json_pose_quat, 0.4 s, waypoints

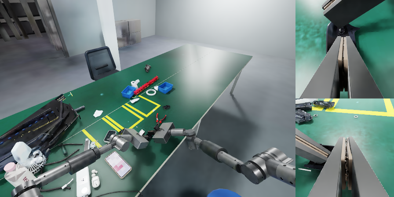R 737 -9 39, 43 75 -51, 87 -50 0, 0. L 707 17 23, 55 -54 -64, -71 -70 -1, 0. Base. Camera 82 -1 798, 81 1 -58, 0 -100 -1
{"right": {"position": [0.737, -0.009, 0.039], "rotation": [0.250, -0.753, -0.433, -0.429], "gripper": 0.000}, "left": {"position": [0.707, 0.017, 0.023], "rotation": [0.160, 0.835, -0.350, 0.393], "gripper": 0.000}, "base": [0.000, 0.000, 0.000]}

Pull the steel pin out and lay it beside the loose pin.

{"right": {"position": [0.736, -0.011, 0.049], "rotation": [0.249, -0.752, -0.436, -0.428]}, "left": {"position": [0.706, 0.019, 0.020], "rotation": [0.159, 0.837, -0.350, 0.388]}}
